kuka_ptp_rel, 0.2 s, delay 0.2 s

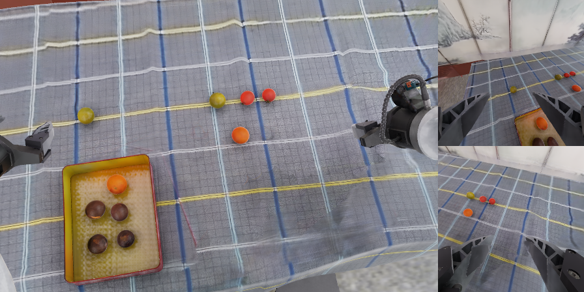R joints -52 -4 23 -115 89 28 -16, 414 -316 172, 55 15 -82, 27 -96 0, 60. L joints 92 -81 -115 -118 27 52 -61, 460 301 239, 78 -21 -59, -27 -96 -1, 79. Camera 89 15 901, 40 -5 -92, -13 -99 0

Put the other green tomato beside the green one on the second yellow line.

R: PTP_REL {A1 -0.04, A2 -0.02, A3 0.07, A4 0.02, A5 -0.01, A6 0.01, A7 -0.01}
R: GRIP(60.5)
L: PTP_REL {A1 -0.57, A2 0.36, A3 0.71, A4 0.90, A5 -0.15, A6 -0.45, A7 -0.10}
